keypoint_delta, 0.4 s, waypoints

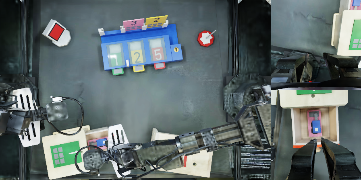R -77 715 -158, -47 88 -9, -18 0 98, 8. L -282 648 -46, 0 100 -1, 20 0 -98, 29. Camera 853, 2 100 5, 100 -2 0

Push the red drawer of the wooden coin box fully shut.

R538528506537516501535516510 L500500500501500496499500504
